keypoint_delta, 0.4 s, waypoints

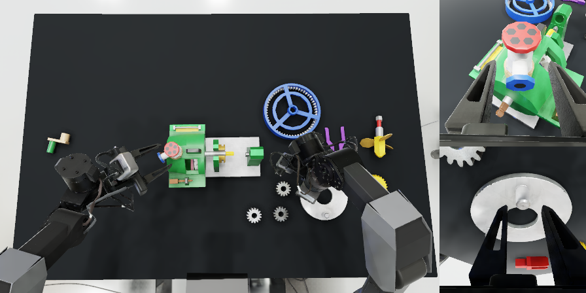R 248 802 6, 15 98 -10, 55 0 84, 30. L -136 665 67, 81 34 48, 51 0 -86, 46. Camera 853, 0 99 14, 100 0 0

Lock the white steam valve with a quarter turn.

R500500500503500504498500496 L524510515503499497498500504
